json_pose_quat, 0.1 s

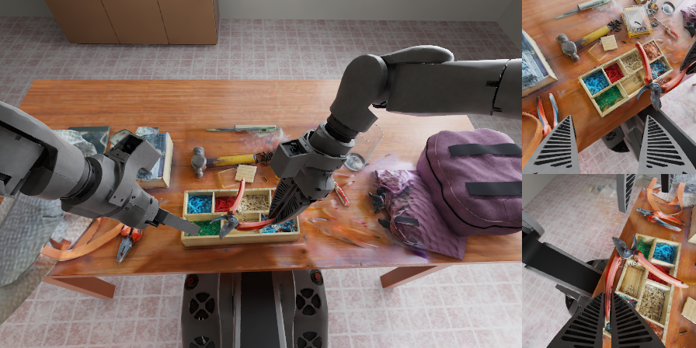R 425 -39 164, -28 39 -87, 92 38 -12, 9. L 422 184 185, 16 -26 -95, -50 -85 15, 119. Camera 188 22 742, 52 -5 -85, -4 -100 3
{"right": {"position": [0.425, -0.039, 0.164], "rotation": [0.235, -0.548, -0.798, -0.086], "gripper": 0.009}, "left": {"position": [0.422, 0.184, 0.185], "rotation": [0.106, 0.956, -0.251, 0.109], "gripper": 0.119}}

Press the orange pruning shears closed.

{"right": {"gripper": 0.000}, "left": {"position": [0.426, 0.154, 0.190], "rotation": [0.124, 0.944, -0.283, 0.114], "gripper": 0.120}}
